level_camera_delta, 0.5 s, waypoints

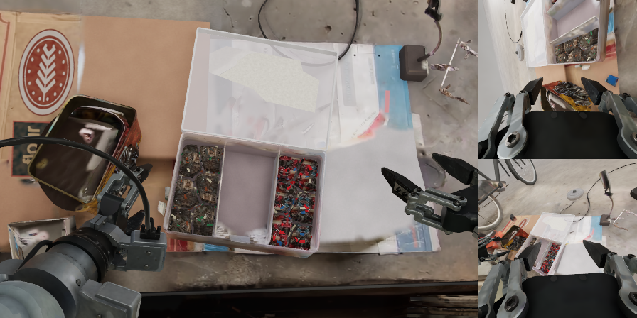R 261 623 215, -42 59 69, 91 26 33, 83. L -74 735 205, 32 68 66, -14 72 -68, 75. Camera 849, 7 94 33, 100 -8 0

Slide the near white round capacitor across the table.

R500500500500500500499 L473512505496500516500
